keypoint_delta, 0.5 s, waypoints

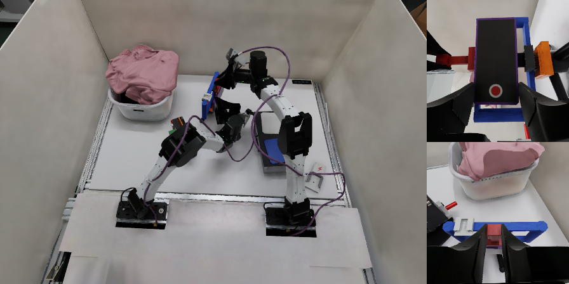R 34 743 724, -94 18 29, 29 0 96, 20. L 40 841 668, -18 1 98, 0 100 -1, 68. Camera 988, 2 87 48, 100 -2 0

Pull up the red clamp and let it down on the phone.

R500502501506500519494500481 L495520505495479501493514498
